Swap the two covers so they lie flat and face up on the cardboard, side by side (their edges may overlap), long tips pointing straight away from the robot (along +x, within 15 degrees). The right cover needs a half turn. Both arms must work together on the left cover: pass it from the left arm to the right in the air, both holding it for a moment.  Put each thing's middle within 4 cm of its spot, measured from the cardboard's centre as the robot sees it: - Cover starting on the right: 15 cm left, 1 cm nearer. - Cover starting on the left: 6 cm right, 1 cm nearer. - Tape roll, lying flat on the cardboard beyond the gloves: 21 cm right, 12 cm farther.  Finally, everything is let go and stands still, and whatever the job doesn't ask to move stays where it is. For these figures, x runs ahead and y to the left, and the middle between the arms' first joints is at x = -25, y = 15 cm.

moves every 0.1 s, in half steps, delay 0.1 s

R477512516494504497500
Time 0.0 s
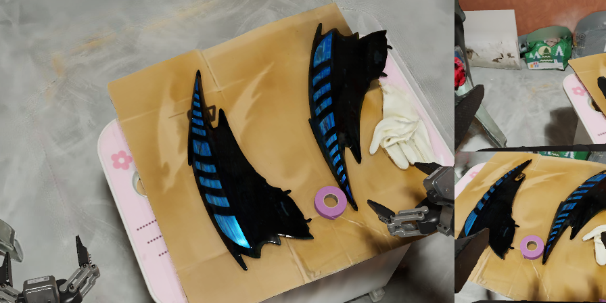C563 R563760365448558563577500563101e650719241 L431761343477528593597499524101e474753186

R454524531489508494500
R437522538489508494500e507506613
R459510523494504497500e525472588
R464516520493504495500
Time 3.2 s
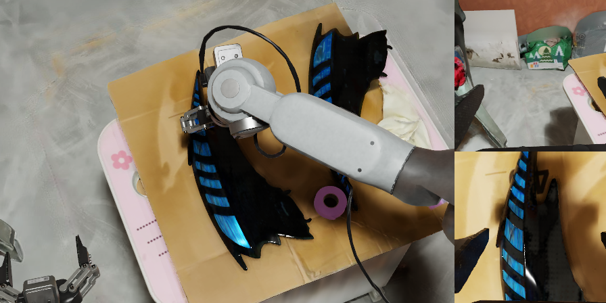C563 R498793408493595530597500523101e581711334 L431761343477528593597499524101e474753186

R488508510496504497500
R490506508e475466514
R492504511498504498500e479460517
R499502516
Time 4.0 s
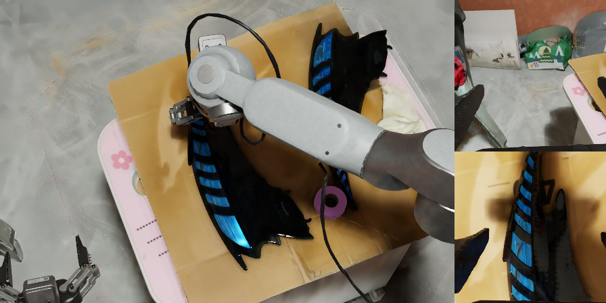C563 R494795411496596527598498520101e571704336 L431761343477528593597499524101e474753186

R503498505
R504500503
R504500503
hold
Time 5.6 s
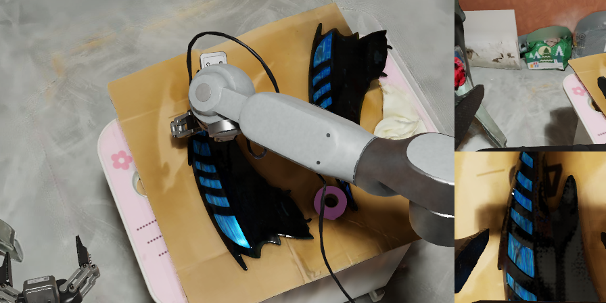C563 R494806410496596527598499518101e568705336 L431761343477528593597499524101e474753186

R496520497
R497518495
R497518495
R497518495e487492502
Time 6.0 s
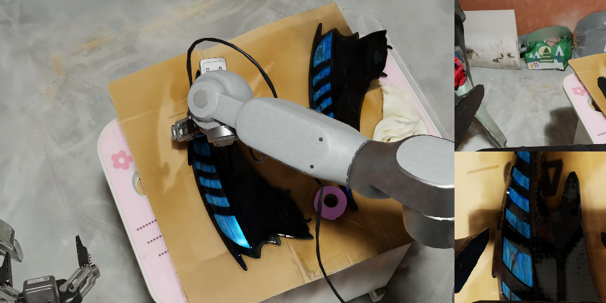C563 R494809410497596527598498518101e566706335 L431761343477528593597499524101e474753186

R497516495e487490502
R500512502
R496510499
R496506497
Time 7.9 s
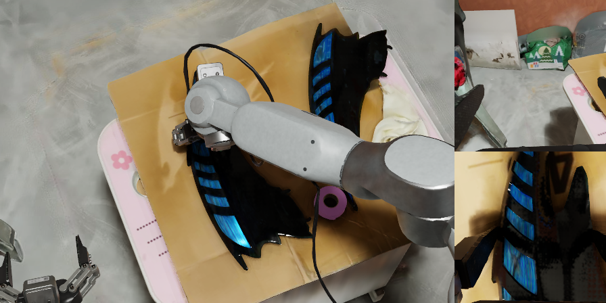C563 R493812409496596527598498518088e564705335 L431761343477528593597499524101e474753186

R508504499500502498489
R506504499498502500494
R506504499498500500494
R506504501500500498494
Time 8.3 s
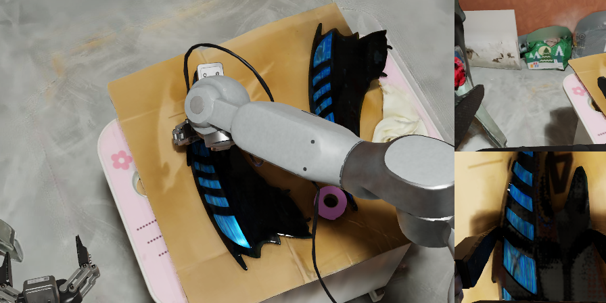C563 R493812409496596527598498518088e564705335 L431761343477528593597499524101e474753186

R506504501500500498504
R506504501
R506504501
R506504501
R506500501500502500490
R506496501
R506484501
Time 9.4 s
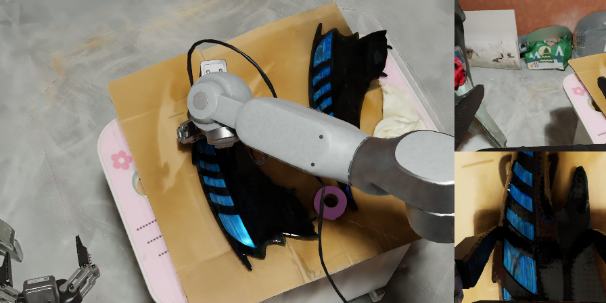C563 R494808408498596527599497517088e566703336 L431761343477528593597499524101e474753186

R456482470502494500490
R464494471
R466496476
R471498481
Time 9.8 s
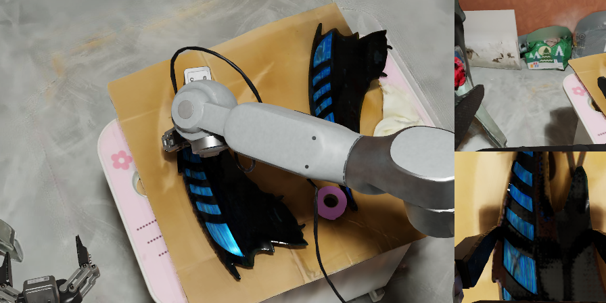C563 R489806403498596527598497519088e565701337 L431761343477528593597499524101e474753186

R467498478
R473500483
R480504488
R483504493
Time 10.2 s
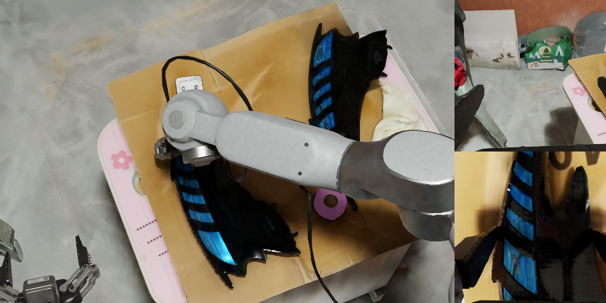C563 R485807400498596527598497519088e563702336 L431761343477528593597499524101e474753186

R488506498e490492500
R491508503e489490502
R493506505
R493502505
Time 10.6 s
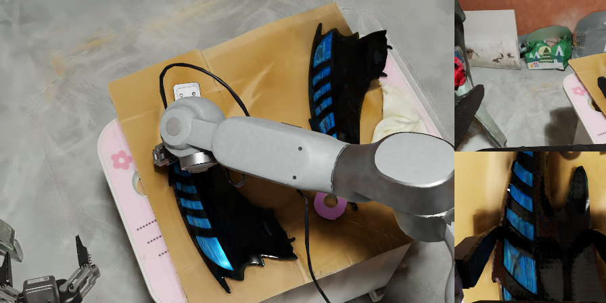C563 R484810399497596527598497519088e561702336 L431761343477528593597499524101e474753186

R491498503
R492496501
R490494500
R490492500
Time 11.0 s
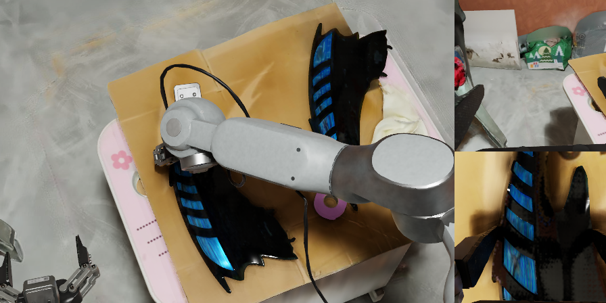C563 R484811399497596527598497519088e561702336 L431761343477528593597499524101e474753186

R490492500
R490492500
R492494501
R494496501
R496496499
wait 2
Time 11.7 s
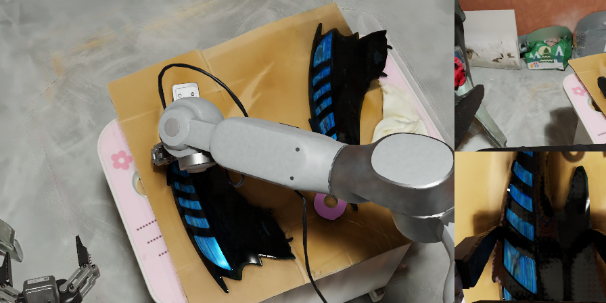C563 R483810399497596527598498519088e561702336 L431761343477528593597499524101e474753186

hold
hold
R502500502500498500514
R502500502500498500514
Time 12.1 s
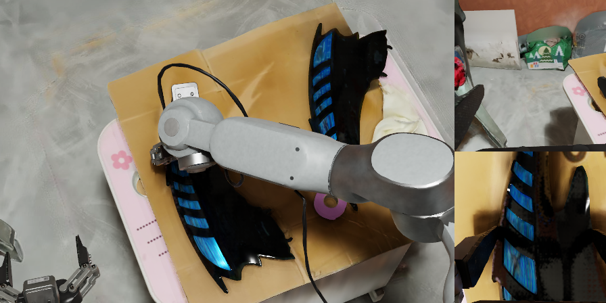C563 R483810399497596527598498520088e561702336 L431761343477528593597499524101e474753186

R504502503500500500511
R504502501
hold
hold
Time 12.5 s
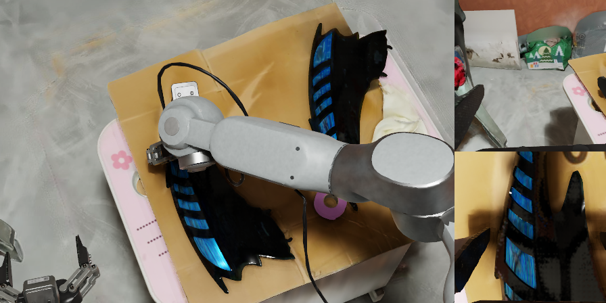C563 R483810399496596527598498520100e561702336 L431761343477528593597499524101e474753186

hold
R500472498
R502442498
R493420503 Le467492490
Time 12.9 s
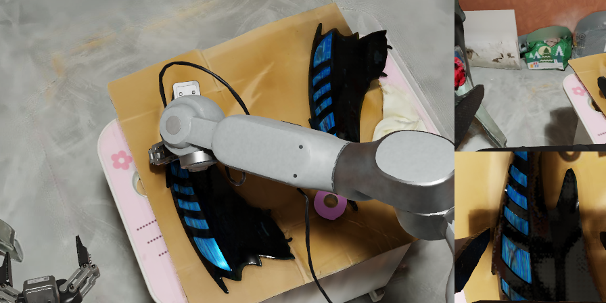C563 R485807399497596527598497520100e562701336 L431761343477528593597499524101e474753186

R490450500 Le460490487
R508458499
R533452500496500499500
R525454508
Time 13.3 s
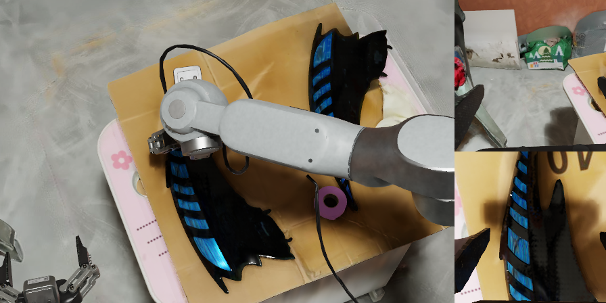C563 R487797399497597526598498520100e568696339 L431761343477528593597500524101e470752184

R531476507498502502500 Le463490491
R553494501496502499500 Le461488489
R571496510494504499500
R566496507494504499500
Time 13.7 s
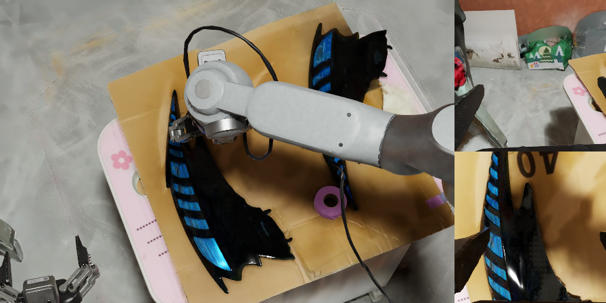C563 R496792401498597524598498518100e577693340 L430760343477528593597500524101e466751184

R564496507496504499500
R566498505494502501500
R538498503 Le477492494
R539498507498502500500 L519512520492500499500e476502520
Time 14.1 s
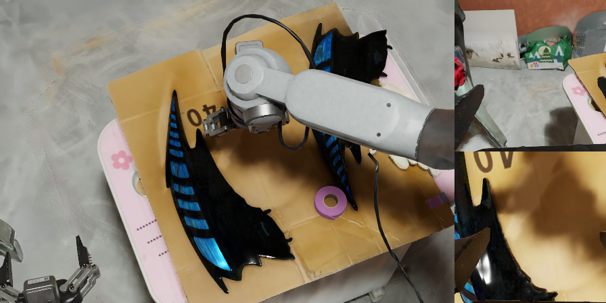C563 R510793402499598520599498515100e587691340 L431761343477528593597499524101e466751185

R548498504496502499500 L539524541482502497500
R571498510494504499500 L552524554481504495500
R545498508 L530512536490502496500
R540498505496502501500 L531514534490500496500e476506545
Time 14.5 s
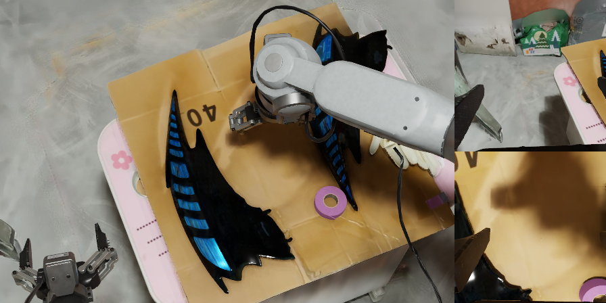C563 R521793404500599517599498513100e594690340 L437765350479538590597499523101e463753193

R550500503496502501500 L537528541482500497500e471506562
R573500513496506499500 L552524552480504497500
R546500506e521484498 L532514536489502496500
R540500505496502499500e518482499 L532516536489502496500e430484555
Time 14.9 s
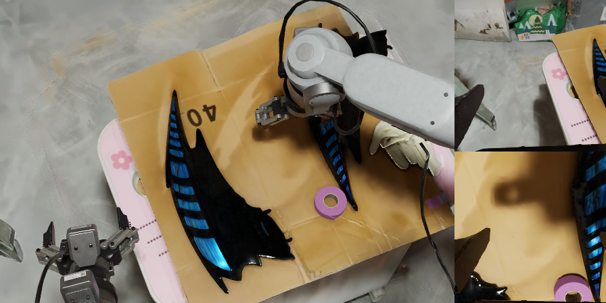C563 R532793405500599514599498511100e601689338 L445769358481549585597499523101e459754205

R556498508494502499500 L536530541480500497500e381464575
R575500513494504499500 L544528550480504501500
R553500511 L531516534487504502500
R547500508498504500500 L527520531486502500500e449468568
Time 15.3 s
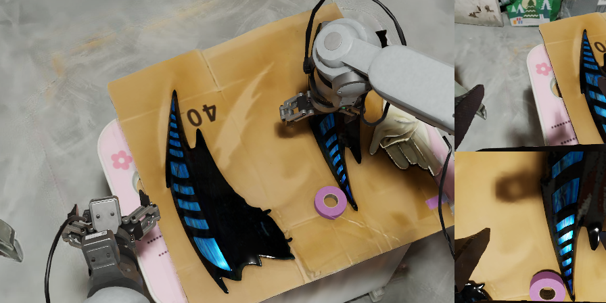C563 R543793406501600510600498510100e605685338 L453773366483558579597498522101e446750220

R554500507496504499500 L534530538480502497500e448460588
R579498514495504495500 L540526552480502499500
R558496514e486432510 L523518532487500502500
R534492514503500494500 L527520533486502500500e484470566
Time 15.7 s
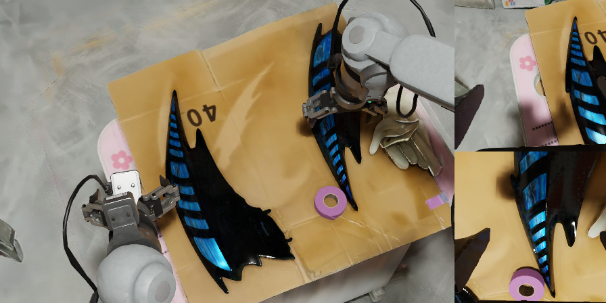C563 R553794407500600506600499507100e606676339 L460778374486568572598498522101e439744236

L534532538480502497500e483458584
L536526551482502499500
L519520532488500500500
L521524530484500499500e503464563
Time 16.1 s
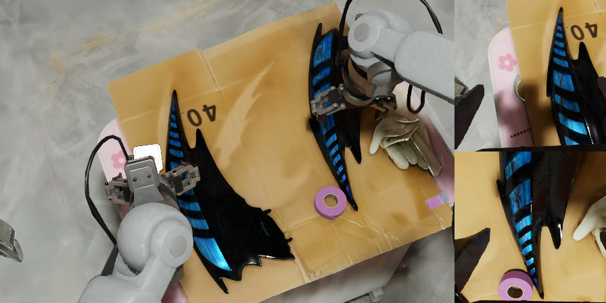C563 R556793408501600507600498507100e605673339 L469782382489576565598497520101e439738252

L530532538480500499500e506450584
L532524548482500499500
L515520531486498500500
L508520522488498500500e509460550
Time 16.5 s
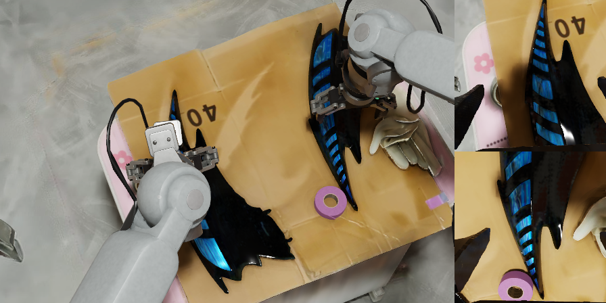C563 R556793408501600507600498507100e605672339 L477787390492583555598496519101e442730266

L511522520488500500500e508458550
L508516522489500502500
L505514517492498501500
L504514511492498501500e505466531
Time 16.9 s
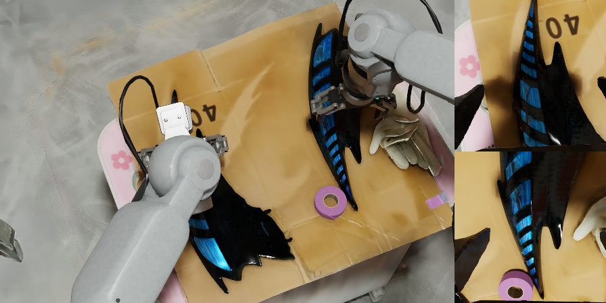C563 R556793408501600507600498507100e606672339 L481790395493587550598497519101e446724275

L503514509492498501500e496458532
L496508511
L497508508496500501500
L499510504e501470520
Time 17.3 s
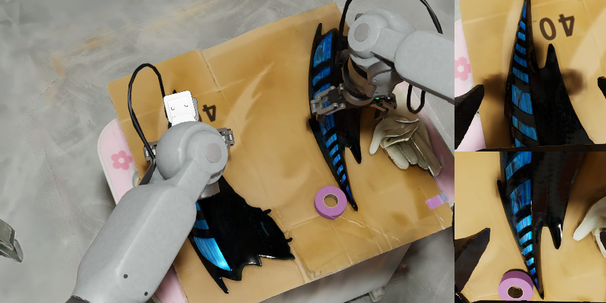C563 R556793408501600507600498507100e606672339 L483791397494588546598497519101e447718280

L499510506494498499500e500462524
L491506505
L487504502
L490506496e495490503
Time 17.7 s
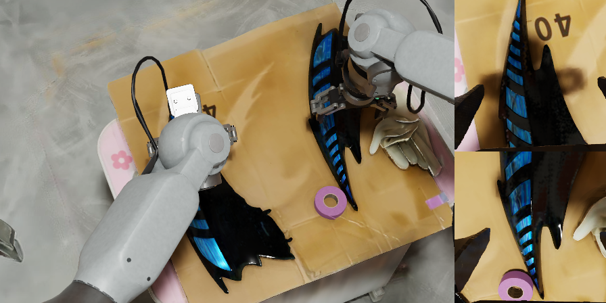C563 R556793408501600507600498507100e606672339 L484792399494590544598497519101e448713284

L492504497
L488502498
L489504496
L492504497
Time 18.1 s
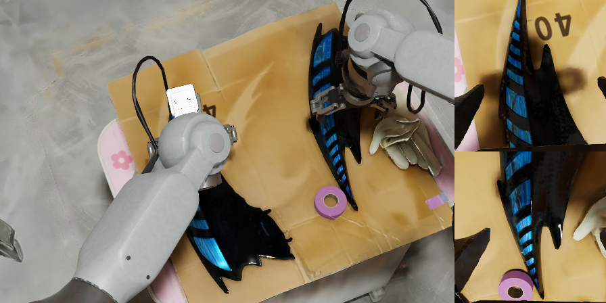C563 R556793408501600507600498507100e606672339 L484793399494590544598497519101e448712284

hold
hold
hold
hold
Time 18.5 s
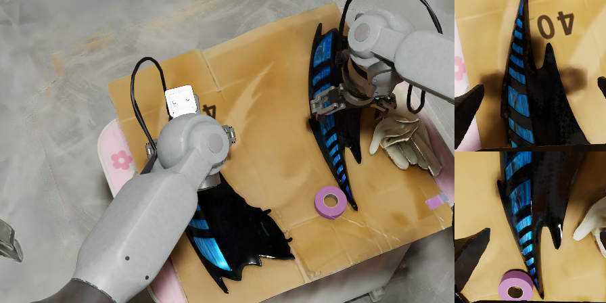C563 R556793408501600507600498507100e605673339 L483793398494590544598497520101e448713284

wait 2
R496530501 L496528501502500500500
R494556501500498500500 L491556503504498501500
R494566497 L493570495502498502500
R498540500 L501542494e505492507
R500530502 L502532498e502484511
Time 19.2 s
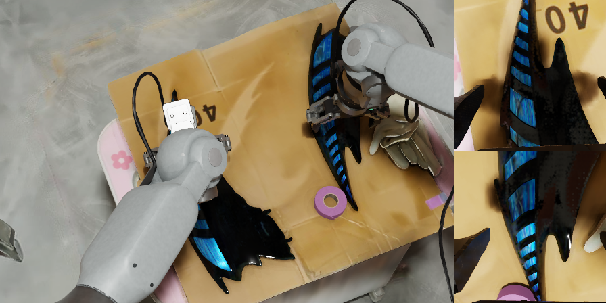C563 R555802408501600507600498508100e602678340 L482802398493589545598497521101e449715283

R497530504 L495526505504500503500
R498532500 L496532499
R500524500 L505528497
R500520502e494522499 L506522499
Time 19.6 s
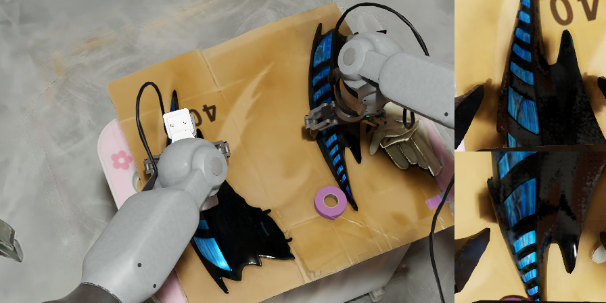C563 R554808408501600507600498508100e600681340 L481808399492588546598497522101e450714284

R498518502e494520499 L504518499e507490509
R496516499 L504518499e505488509
R496514499 L500514502
R496516499 L504514501
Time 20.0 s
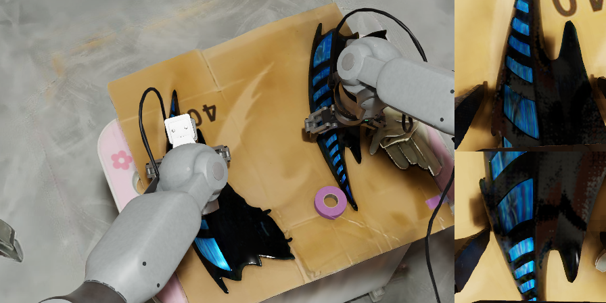C563 R555811408501600507600498508100e599684340 L481812399492588546598497522101e451713285

R496514501 L504514499
R498508502 L504508499
R498504500 L504506499
R498504500 L505506497
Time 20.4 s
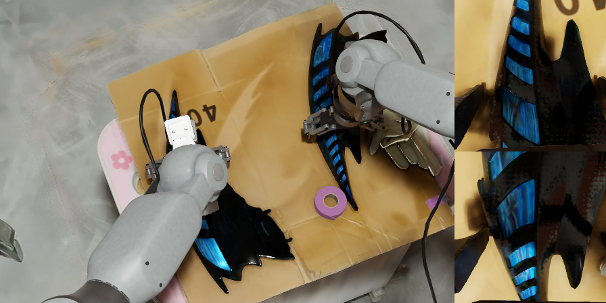C563 R554813408501600507600498508101e598685340 L481813399492588547598497522101e452713286

R498504500 L505506497
R498504498 L505506497
R498504498 L505506497
L505506497
L505506495
R498504498 L505506495
R498504498 L505506495
R498504498 L503504494
L503504494
L503506494
R498504498 L503504496
R498504498 L503504496
R498498498498498500494 L503500496498502500494
R498494498498498500494 L503494496498502500494
R498496500500500500489 L503494496500500500489
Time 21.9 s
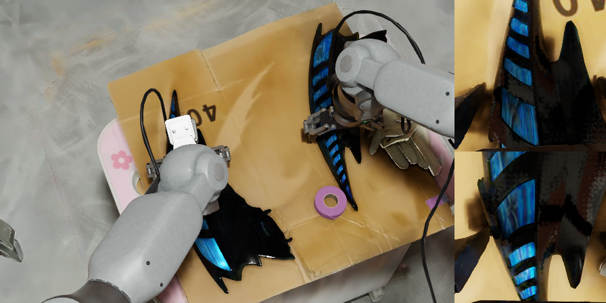C563 R554813408501600507600498509099e598685340 L481813399492588547598497521099e452713286

R498498500500500500489 L500498498500500500489
R500500498500500500489 L496498499500500500489
R500502498500500500489 L494500499500498500489
R501504496500500500489 L492502499500498500489
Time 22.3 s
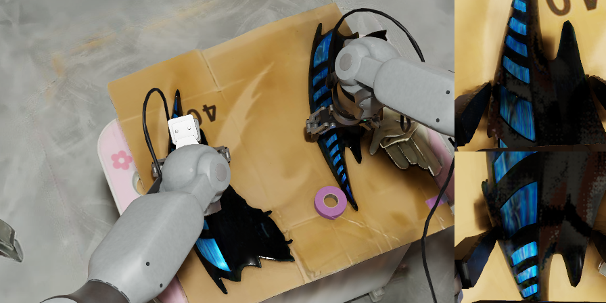C563 R554812409501600507600498509087e598685340 L483812399493588547598497521090e452713286

R501504496500500500489 L492502499500498500494
R501504496498500500494 L494502499500500500494
R501504496498500500494 L494502499500500500494
R501504496500500500494 L492502499498498502504
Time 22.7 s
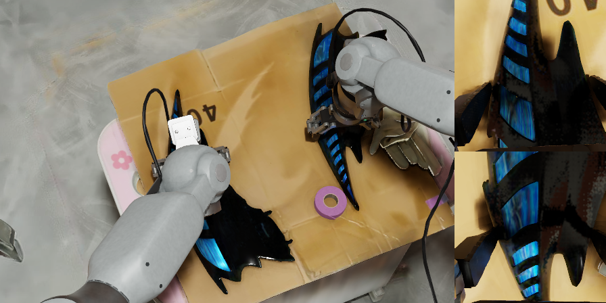C563 R554812409501600507600498509086e598684340 L483812399493588547598497521090e452713286

R501504496500500500504 L492502501
R501504496 L494502501
R501504496 L494502501
R501504496 L492502499
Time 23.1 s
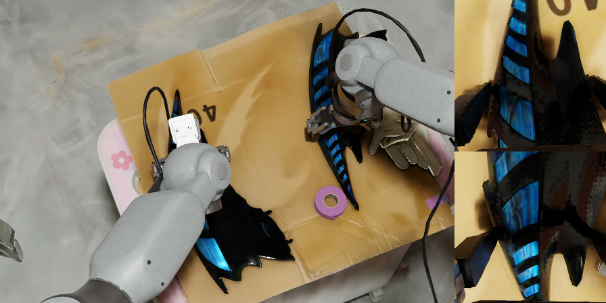C563 R554812409501600507600498509086e598684340 L483812399493588546598497521090e452713286

R501504496 L492502499
R501500496498500500490 L494498499500500500490
R501498496 L494496499
R501486496 L494482499
R500472498 L494470501
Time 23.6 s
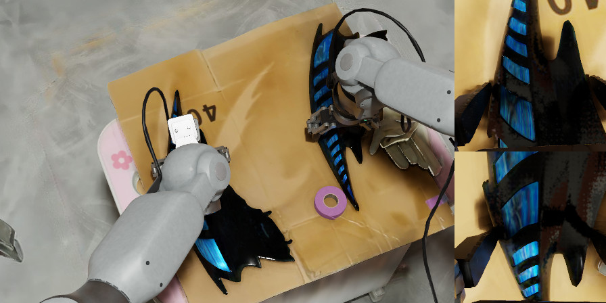C563 R554811408502600507600498508086e598684340 L482812398493588546598497521089e451713286

R498454502 L497452508
R497444506 L504436513
R495440505 L506428513e474462508
R495438505 L506426513e474458510
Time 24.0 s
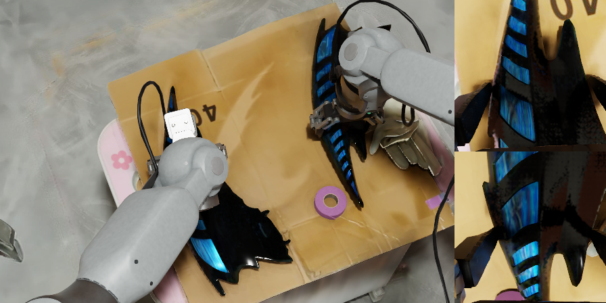C563 R555804408502600506600497508086e601680340 L481805397492589545598498521089e448710285

R495458505 L500448514
R499482504 L500474512
L501490506
R500496502 L501490506
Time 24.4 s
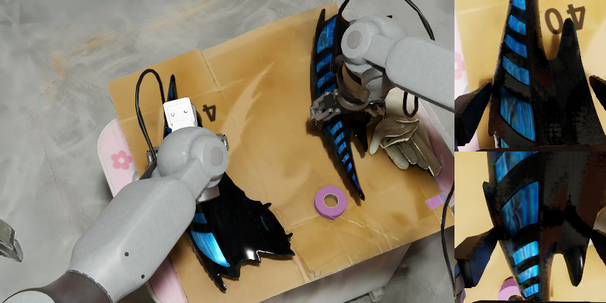C563 R554798408502600506600498509086e602675340 L482799398492589546598498521089e445706286

R499496504 L499490508
R499496504 L499490508
R499496504 L499490506
R499496504 L499492504
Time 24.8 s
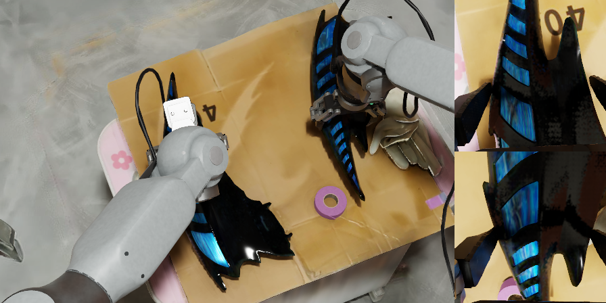C563 R554798408502600506600498509086e602675340 L482798398492589546598498521089e445706286

R500496502 L501496504
L502496502
hold
hold
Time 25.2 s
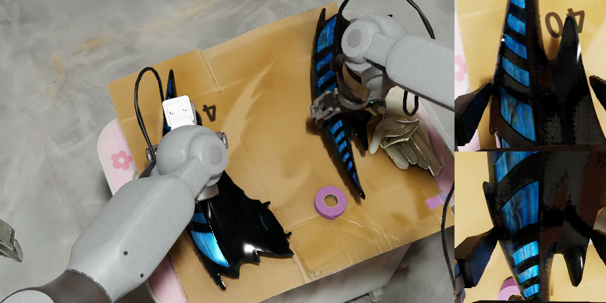C563 R554797408502600507600498509086e602675340 L481797399492588546598498521089e445706286

hold
hold
hold
hold
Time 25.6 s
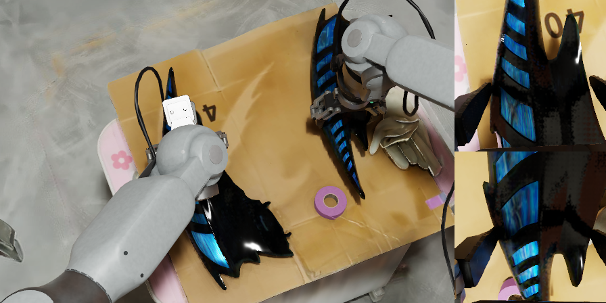C563 R554797408502600507600498509086e602675340 L481797399492588546598497521089e445706286

hold
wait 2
L500524500
L500542500
L497552495
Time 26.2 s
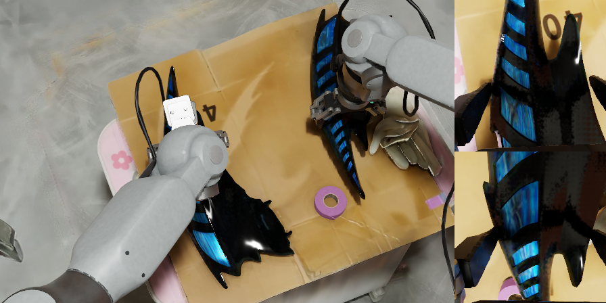C563 R554797408501600506600498509086e603675340 L482799399493588547598497521089e446706287

L495544495
L494532497
L496526497
L496524497
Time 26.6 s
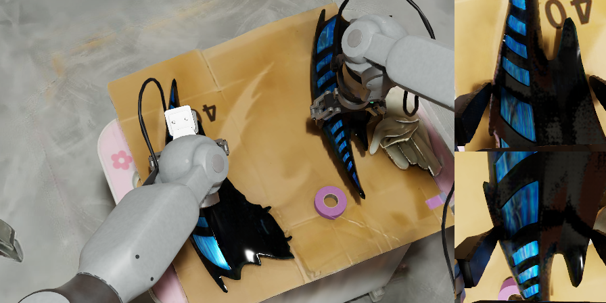C563 R554797408501600506600498509086e603675340 L482806399493588547598497521089e449709287

L497522495
L497522495e505496505
L498520498e507496505
L496518499
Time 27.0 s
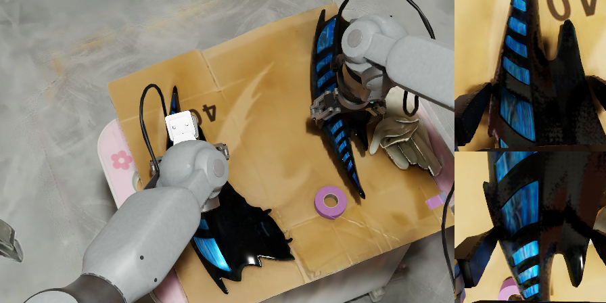C563 R554797408501600506600498509086e603675340 L482810399493588546598496521089e450709287

L496512499
L496510497
L496504497
L496504497
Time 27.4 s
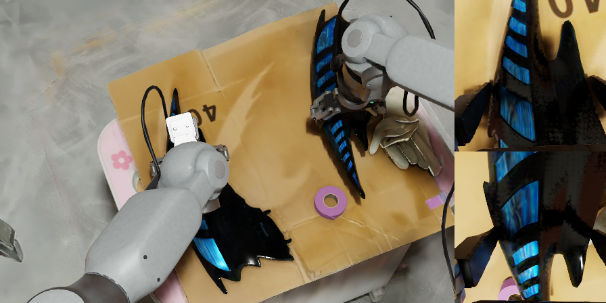C563 R554797408501600506600498509086e603675340 L482811399493588546598497521089e451710287

L498504498
L496504497
L496504499
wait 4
L500500498500500500514
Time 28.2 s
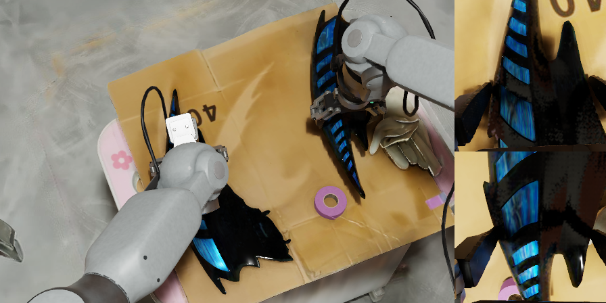C563 R554797408501600506600498509086e603675340 L482811399493588546598497521089e451710287

L500500498500500500513
L500500500500500500510
hold
hold
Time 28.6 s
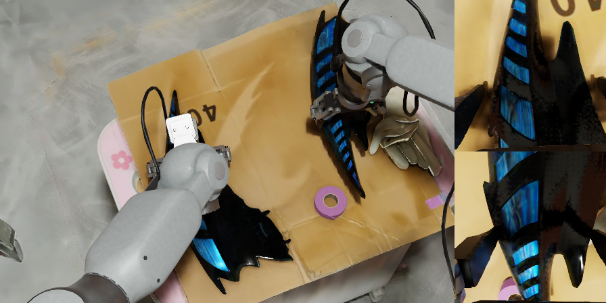C563 R554797408501600506600498509086e603675340 L481811399492588546598497521100e451710287

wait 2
L505502495
L506504491
L505510493
L500514498
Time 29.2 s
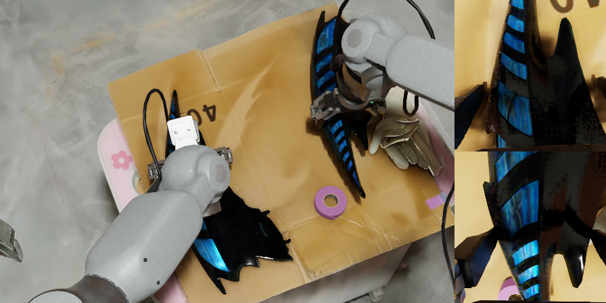C563 R554797408501600506600498509086e603675340 L482812398492588546598497521100e451710287

L498510500
L500506498
L501506496
L499506496
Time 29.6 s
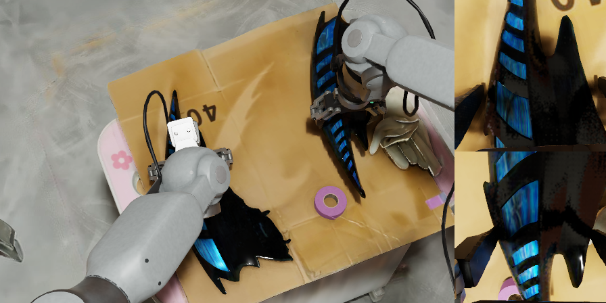C563 R554797408501600506600498509086e603675340 L482813398493588547598497521101e451710287

L499506496
L501506496
L501506496
L499506496
L499506496
L499506496
L499506496
L499506496
L499506496
L499504496
L499500496500500500494
L497494495500500500494
L497496495500500500489
L496498497498500500489
L496498499498500500489
